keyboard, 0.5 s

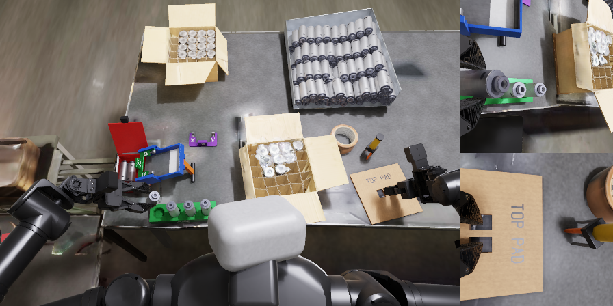R 547 1107 424, -8 94 33, 97 0 25, 22. L -255 991 352, 72 68 14, 10 9 -99, 32. Camera 1153, -1 89 46, 100 1 0

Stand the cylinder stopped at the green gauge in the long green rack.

R> x1 L> f57 w3 k2 q12 l10 x32
